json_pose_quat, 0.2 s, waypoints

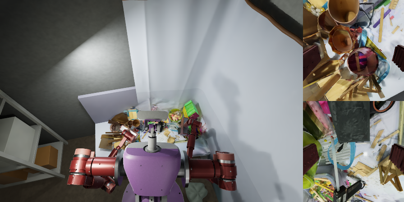R 513 -277 104, 19 13 -97, -98 11 -18, 92. L 438 209 208, 43 -7 -90, -47 -87 -16, 92. Camera -178 -13 1631, 56 3 -83, 3 -100 -1
{"right": {"position": [0.513, -0.277, 0.104], "rotation": [0.116, -0.667, 0.736, -0.015], "gripper": 0.092}, "left": {"position": [0.438, 0.209, 0.208], "rotation": [0.023, -0.940, 0.257, -0.225], "gripper": 0.092}}

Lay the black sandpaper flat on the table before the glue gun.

{"right": {"position": [0.519, -0.280, 0.070], "rotation": [0.112, -0.665, 0.738, -0.014]}, "left": {"position": [0.448, 0.197, 0.205], "rotation": [0.028, -0.938, 0.278, -0.206]}}
